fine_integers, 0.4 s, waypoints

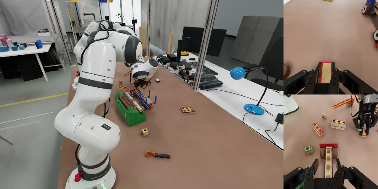R 414 67 126, -8 59 -80, 99 12 -1, 53. L 598 275 20, 13 -65 -75, -98 -19 0, 31. Camera 53 -936 716, 30 79 -53, 93 -36 0
41443,6686,12592,-17266,-19458,-5658,5301,59773,27462,2046,19872,-16356,7572,3098

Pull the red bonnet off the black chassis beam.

42440,5690,14123,-17493,-19572,-5470,8720,59778,27419,2046,19869,-16361,7576,6041
